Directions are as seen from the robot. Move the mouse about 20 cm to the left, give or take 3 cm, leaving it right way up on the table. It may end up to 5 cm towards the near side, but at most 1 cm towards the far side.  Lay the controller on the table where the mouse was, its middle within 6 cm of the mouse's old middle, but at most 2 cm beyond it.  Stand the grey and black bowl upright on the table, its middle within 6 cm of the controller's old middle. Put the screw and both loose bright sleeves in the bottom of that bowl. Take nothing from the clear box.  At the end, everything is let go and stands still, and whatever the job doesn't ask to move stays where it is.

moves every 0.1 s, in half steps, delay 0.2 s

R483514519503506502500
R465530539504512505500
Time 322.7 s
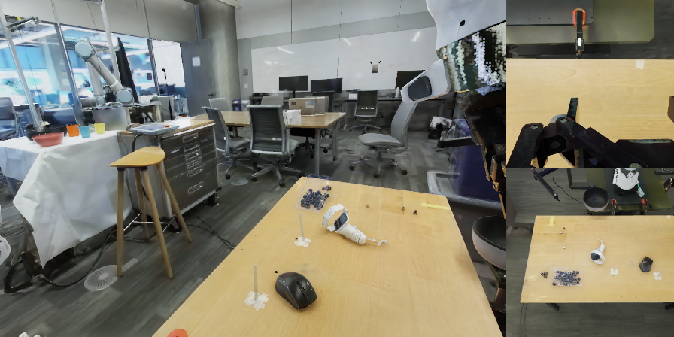C519 R572543301528594481455496411083e662430299

R449542560505516506500
R460538552505514504500
R455540556506514505500
R447540560508516506500
R439542567510518507500
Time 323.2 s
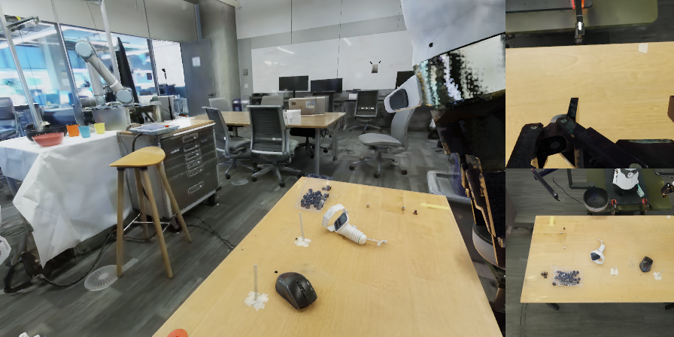C519 R567548307523595481449495414083e657430301

R450534555508516503500
R448536558508516503500
R443538562508518503500
R435544569508520506500
R446536557508516503500
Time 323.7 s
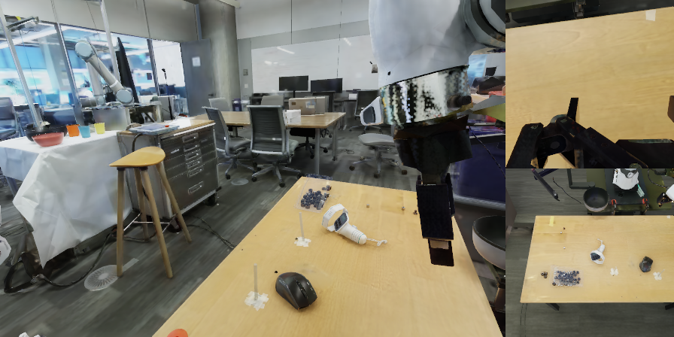C519 R559555317518597482442496419083e649431305

R447540560508516503500
R443542562509516504500
R438544568511518506500
R449536557508516503500
R448540558508516503500
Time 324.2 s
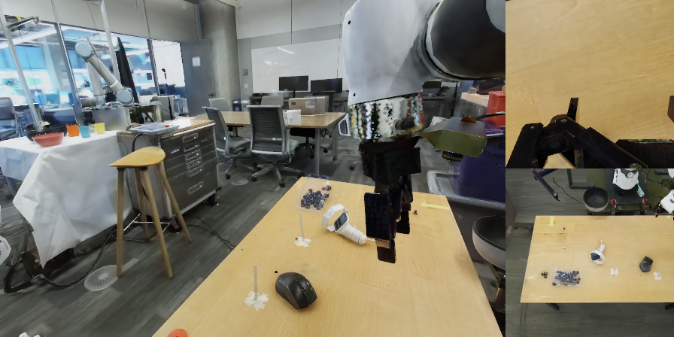C519 R550562327512598485434496425083e640434310

R444542563509518504500
R437546570511520506500
R448538558508516503500
R447542560509516502500
R443544565510516503500
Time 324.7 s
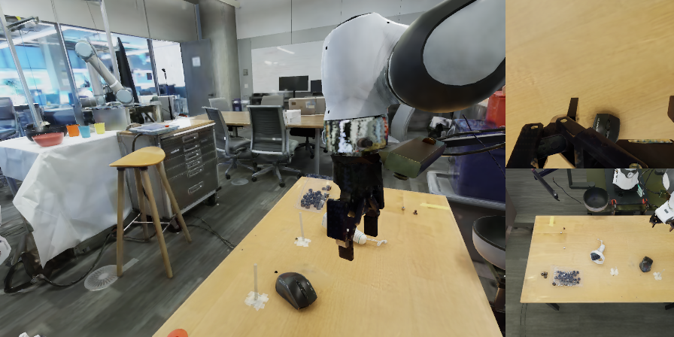C519 R541569337507599488426497432083e631438316

R437548570512518504500
R448540558508516503500
R448544558509516502500
R444548563510516503500
R440550565510518503500
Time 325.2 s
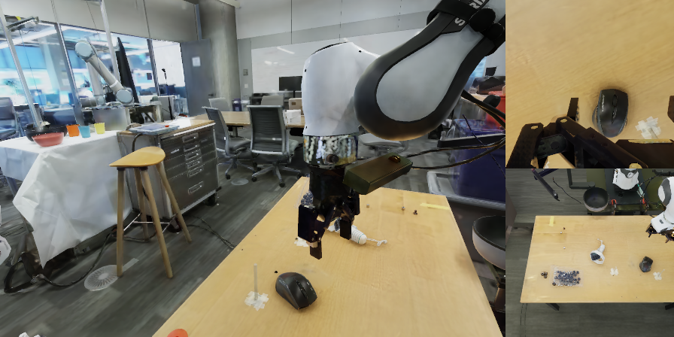C519 R533577346504600492420498440083e622443320

R447544556509514502500
R455546546509512502500
R461544538509510502500
R469542531507508500500
R472538527507508500500
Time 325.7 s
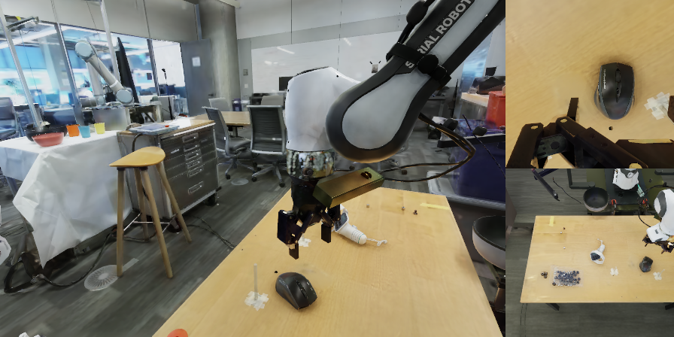C519 R525585355501600496415499447083e614449325

R476532525506506502500
R479526524506506502500
R481522521506504499500
R484518521506504499500
R483518519506504499500
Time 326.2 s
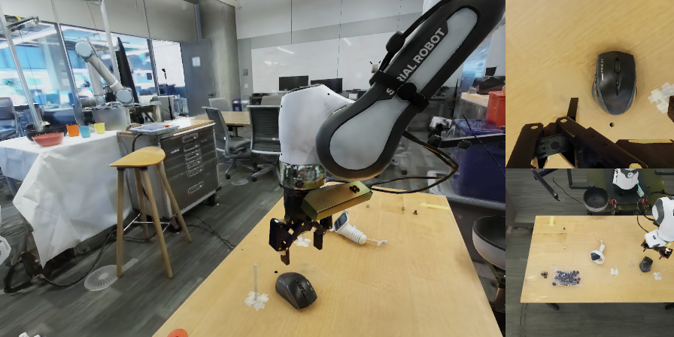C519 R522591359500600497413499450083e610454327

R484518518506504499500
R488516516
R490512513
R491506511
R493504510
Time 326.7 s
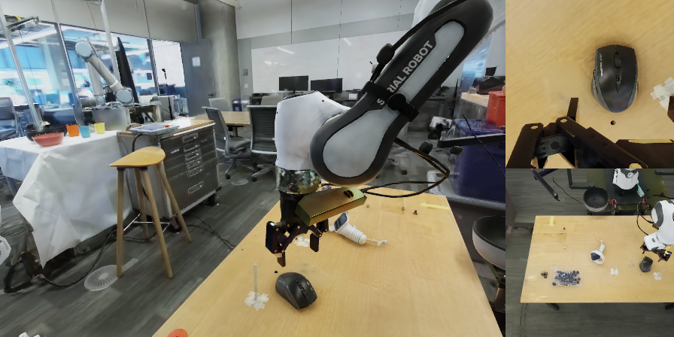C519 R520593360500600498412500452083e608456327

R494502511
R496502509
R496504505
R498502503
hold
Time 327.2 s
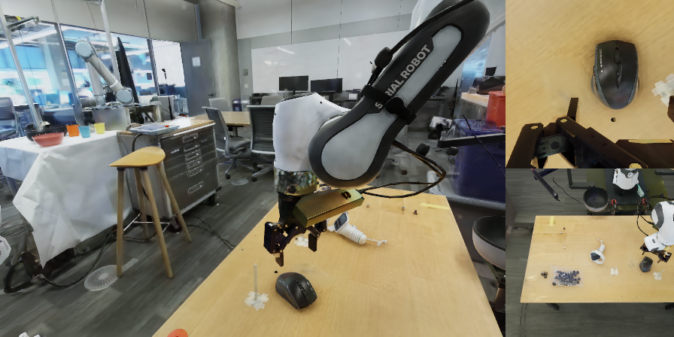C519 R519593361501600500412500452083e607457327

hold
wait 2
R495528504499502502500
R490556507499504502500
R487578507
R488590506
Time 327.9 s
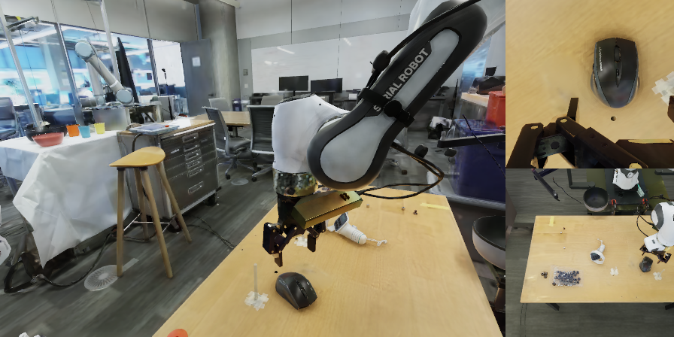C519 R519595362500600500412500453083e606458327

R489584504
R490574503
R492558501
R493546502
R493532502
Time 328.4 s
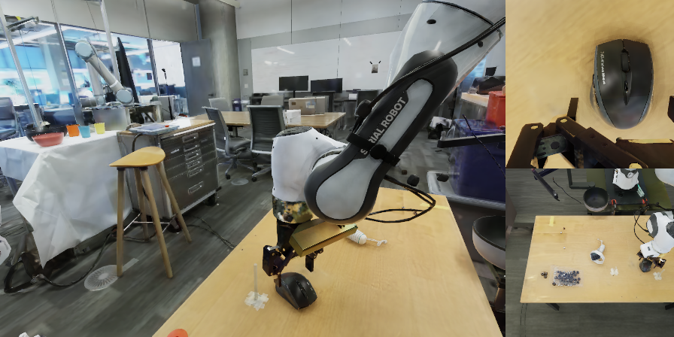C519 R518610363500600500412500453083e600467330

R494522501
R494512501
R496504499
hold
R498500499
